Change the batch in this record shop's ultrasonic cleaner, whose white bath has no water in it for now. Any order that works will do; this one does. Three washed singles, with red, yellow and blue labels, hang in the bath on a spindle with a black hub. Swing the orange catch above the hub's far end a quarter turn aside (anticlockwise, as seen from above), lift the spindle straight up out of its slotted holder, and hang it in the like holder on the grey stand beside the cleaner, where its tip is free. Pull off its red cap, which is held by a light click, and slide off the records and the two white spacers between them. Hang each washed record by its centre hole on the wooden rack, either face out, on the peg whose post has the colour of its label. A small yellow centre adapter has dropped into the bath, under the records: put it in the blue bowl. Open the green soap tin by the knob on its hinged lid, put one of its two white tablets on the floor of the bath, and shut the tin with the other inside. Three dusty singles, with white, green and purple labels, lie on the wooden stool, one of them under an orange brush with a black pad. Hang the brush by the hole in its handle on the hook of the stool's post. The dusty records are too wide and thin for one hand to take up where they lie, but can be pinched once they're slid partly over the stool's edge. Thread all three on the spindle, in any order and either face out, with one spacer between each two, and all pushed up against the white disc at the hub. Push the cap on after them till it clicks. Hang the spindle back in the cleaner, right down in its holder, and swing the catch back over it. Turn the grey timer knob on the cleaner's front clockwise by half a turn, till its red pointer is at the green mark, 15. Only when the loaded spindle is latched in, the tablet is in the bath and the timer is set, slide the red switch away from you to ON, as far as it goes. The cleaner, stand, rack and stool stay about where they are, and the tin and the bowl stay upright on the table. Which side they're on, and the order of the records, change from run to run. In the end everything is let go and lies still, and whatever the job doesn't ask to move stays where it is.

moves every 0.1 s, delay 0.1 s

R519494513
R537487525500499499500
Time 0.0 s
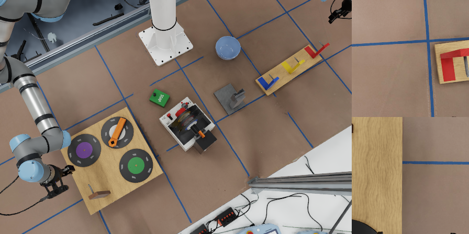C574 R348820261492600495413490451087 L710813476505600500411505455087

R561480541501498499500
R578474553501497499500
R590472558501497499500
R596472560501497499500
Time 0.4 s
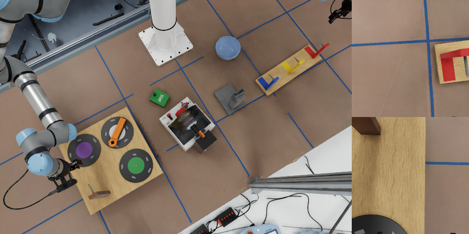C574 R363815270493600495414491449087 L710813476505600500411505455087

R599474557501497499500
R601476553501497498500
R603479547501497498493
R604482543501497498493
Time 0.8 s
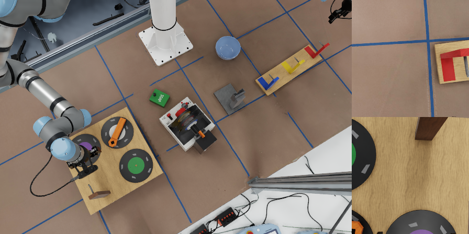C574 R387809283494600496415493447087 L710813476505600500411505455087

R606485538502497499488
R608488534502497499488
R609490531501497499486
R610492528501497499489
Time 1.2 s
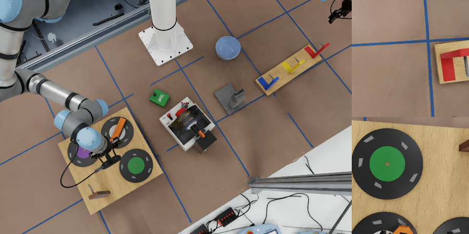C574 R412806292495600497417494445077 L710813476505600500411505455087

R611492527501497498486
R610493526501497499487
R611493527501497499485
R611493527501497499487
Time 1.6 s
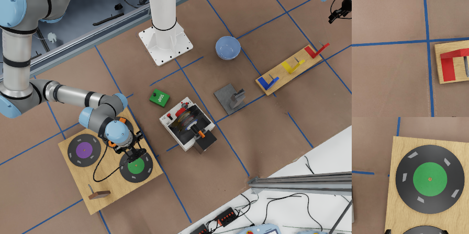C574 R439804298497600498418496443065 L710813476505600500411505455087

R611493527501497499485
R610493527501497498487
R610492527501497498485
R610492527501497498487
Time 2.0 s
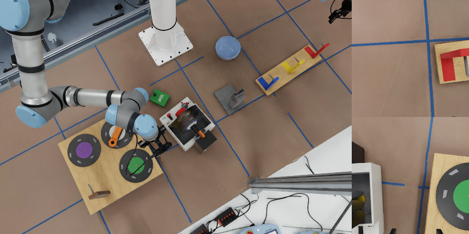C574 R465802304498600498419497441052 L710813476505600500411505455087

R610492527501497499485
R610492527501497499487
R607493526501497499485
R603493526501497499487
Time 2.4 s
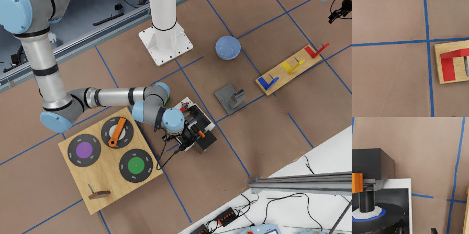C574 R492801310499600499421499439039 L710813476505600500411505455087

R586494522501497499487
R570495518501498499489
R547496513501499499491
R529498508501499499493
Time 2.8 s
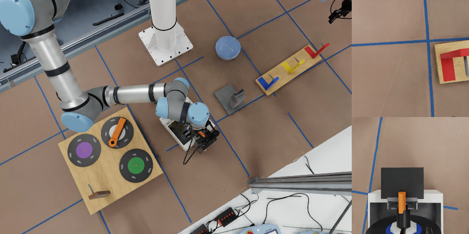C574 R511799315500600500422500437027 L710813476505600500411505455087

R516499505
R509499503
R505499502
R503499502
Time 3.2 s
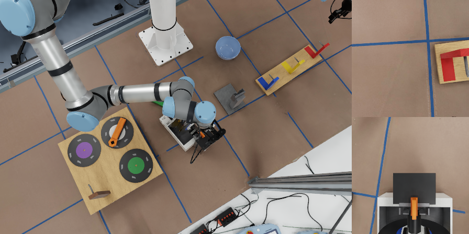C574 R515799316500600500422500437024 L710813476505600500411505455087

R502500502
hold
hold
hold
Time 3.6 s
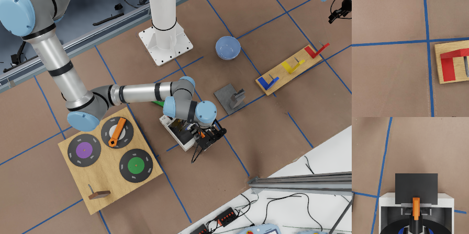C574 R516799316500600501422501437024 L710813476505600500411505455087

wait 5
R506518490
R513536480
R515548478
R515554479
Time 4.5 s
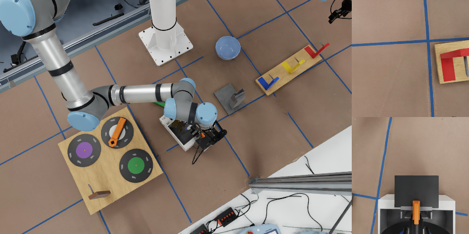C574 R517804314500600501422501437024 L710813476505600500411505455087

R510542487
R505529494
R502516498499500500487
R500509500499501501487
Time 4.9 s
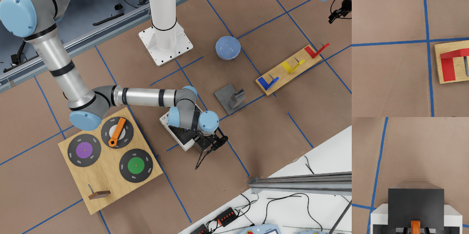C574 R520813311501600501423501437024 L710813476505600500411505455087

R499505500499501501487
R499503500
R499502499
hold
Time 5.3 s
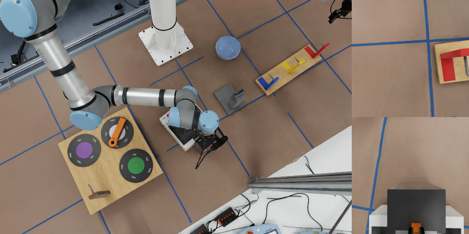C574 R519814311500600500422500437010 L710813476505600500411505455087

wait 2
R500500500500481500500
R500500500500463500500
R500500500500444500500
R500500500501431500500
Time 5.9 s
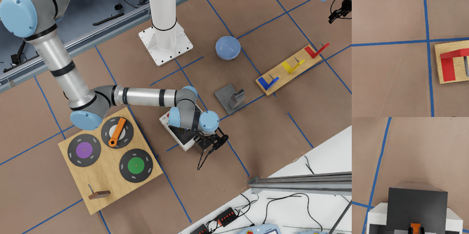C574 R519815311500600500435499424011 L710813476505600500411505455087

R500499500501427500500
R500499499501426500500
R500498499500428500500
R500498498500429500500
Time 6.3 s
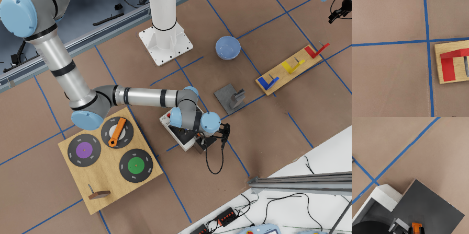C574 R519815311499600500490500401011 L710813476505600500411505455087

R500498498500430500500
R500498498500430500500
R500498499500435500500
R501498499500440500500
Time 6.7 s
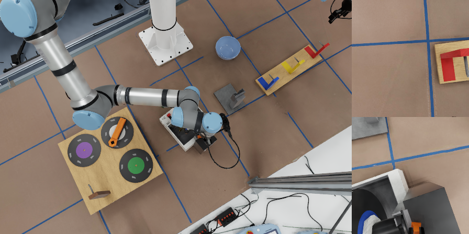C574 R519815311499600500546500411011 L710813476505600500411505455087

R501498499500457499500
R501498500500471499500
R501499500500484499500
R501498500500492500500
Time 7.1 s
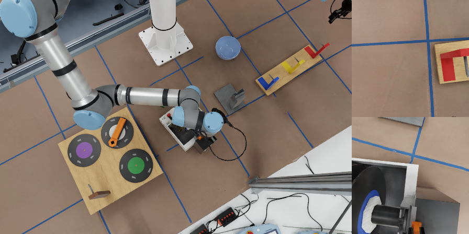C574 R519815311499600500573500432011 L710813476505600500411505455087

R501498499500496500511
R501498499500498500510
R501498499500499500510
R501498499500500499510
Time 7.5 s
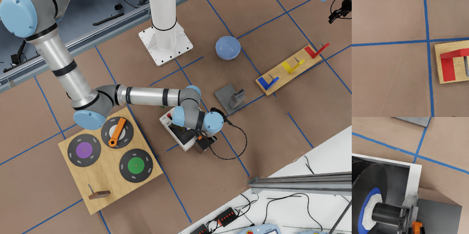C574 R519815311499600500576501435018 L710813476505600500411505455087

R501498499
R501498500
R501499500
hold
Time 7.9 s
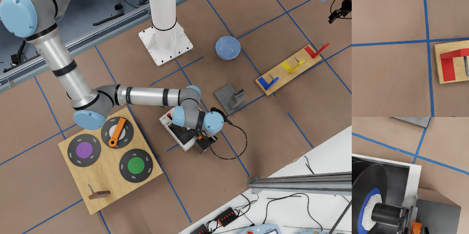C574 R519814311500600500576500435021 L710813476505600500411505455087

hold
hold
hold
hold
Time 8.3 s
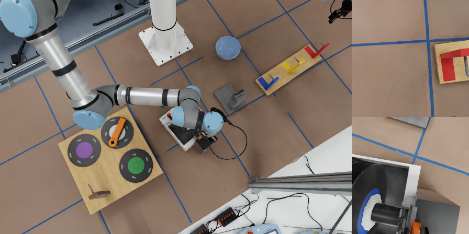C574 R519814311500600500575500434021 L710813476505600500411505455087

hold
R499485500 L476501489499499499500
R498471500 L452502477498499499500
R494475503508519500500 L425503464496498498500
R491484506516539499500 L405504454495498498500
R489497508520550499507 L395504450495498498500
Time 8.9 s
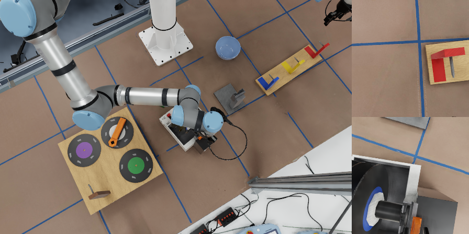C574 R518810311501600503570502429021 L698813470506600498411505454087

R487507508522556499507 L390504448495497498500
R487512507522555499511 L390504449495497498500
R488513507522554499511 L391504449495497498500
R488513507521552499509 L392504450495497498500
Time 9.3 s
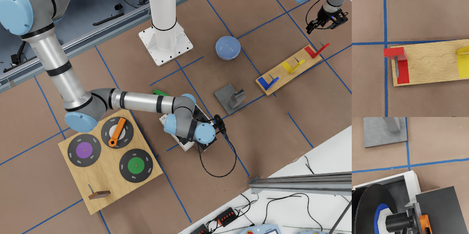C574 R516811313508598519532516407028 L672814457508600495412505452087

R486515506522551499507 L393504450494497497500
R484518506522551500508 L393504450494498497500
R500500500500500500507 L500500500500500500500
R500500500500500500505 L500500500500500500500
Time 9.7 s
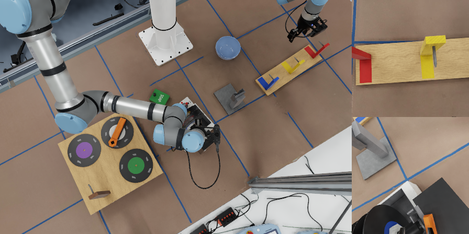C574 R516810315518594528505528404034 L649816446511599491414505450087

R501496500 L518499509
R506491501 L511500507
R506491501 L504500503
R505493500 L502500502
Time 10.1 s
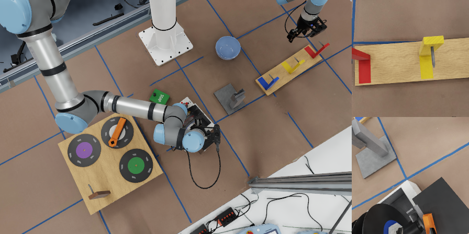C574 R516809315517595528505527404039 L653815448510599492413505450087

R504495500
R503497500
R502498500
R502499500
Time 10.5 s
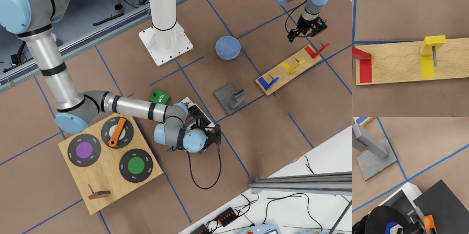C574 R517808315518594528505527404039 L653815449510599492413505450087

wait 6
R501500498493494503500
R503500495486488507500
R505499493479481510493
R506499493474477513493
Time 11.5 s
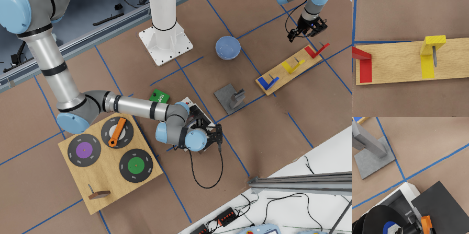C574 R518808313514597522509521403039 L653815449510599492413505450087

R506502494476479512488
R505504494479482511488
R504514497486487507491
R502523499491492505494
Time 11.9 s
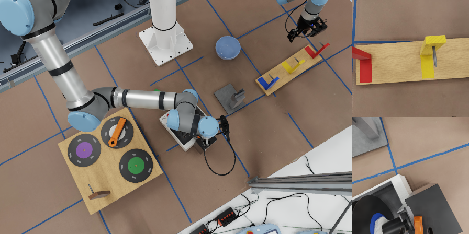C574 R519809311502600504524503403029 L653815449510599492413505450087

R501522501496495502500
R500519501498498501500
R500513502499499500485
R499509501500500500485
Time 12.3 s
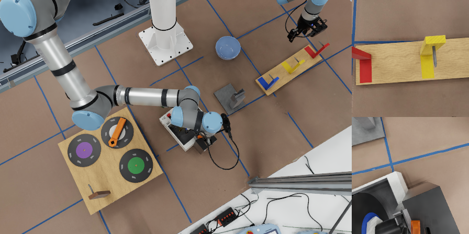C574 R519813311500600500528500404026 L653815448510599492413505450087

R499506501500500500485
R499504501
R499503501500500501495
R499503501
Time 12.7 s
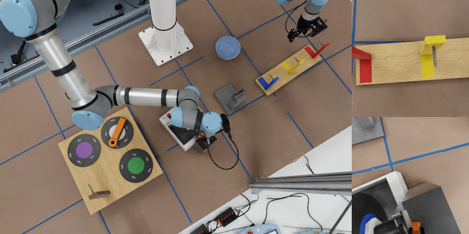C574 R519814311500600500527500404011 L653815448510599492413505450087

R499502501
hold
hold
hold
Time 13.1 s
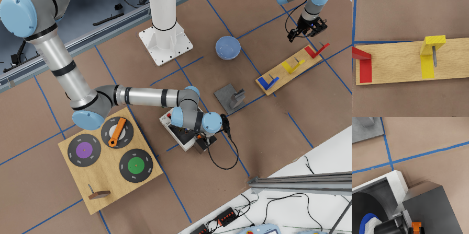C574 R519815312499600500527500404011 L653815448510599492413505450087

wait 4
R501499500500481499500
R500500500500463499500
R500500500500449499500
R500500500500441500500
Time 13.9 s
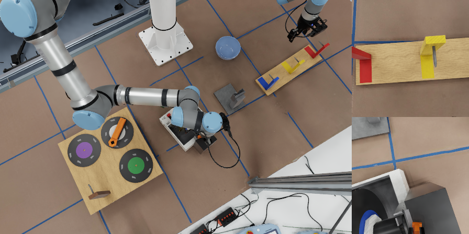C574 R519814312500600500544500410011 L653815448510599492413505450087

R500500500500453500500
R500500500500468500500
R500500500500482500500
R500501500500491500500
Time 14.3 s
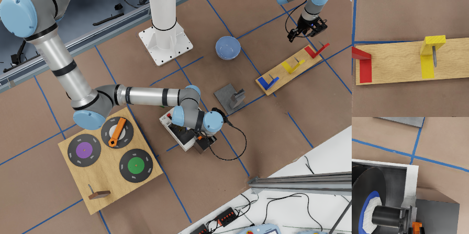C574 R519814311500600500574500432011 L653815448510599492413505450087

R500501500500496500510
R500501500500498500510
R500501500500500500510
R500501500500500500510
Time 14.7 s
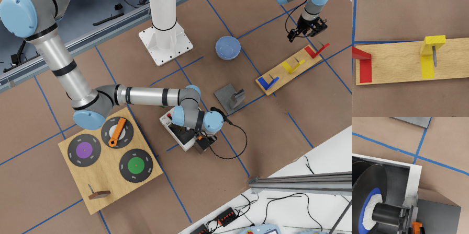C574 R519814312500600500576500435018 L653815448510599492413505450087

hold
hold
hold
R498484500 L478499487499499499500
R497467501500501500500 L457497474498499499500
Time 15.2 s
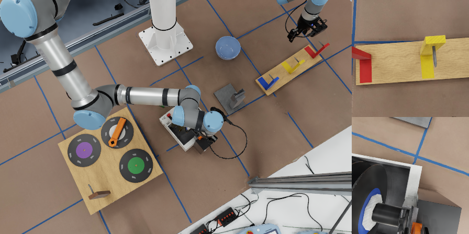C574 R519814312500600500576500435021 L653815448510599492414505450087

R492468503508521500500 L431495459497498498500
R487473504516540499500 L413494449496498498500
R485485505521551499500 L403493444495498498500
R483494505523556499500 L398493441495497498500
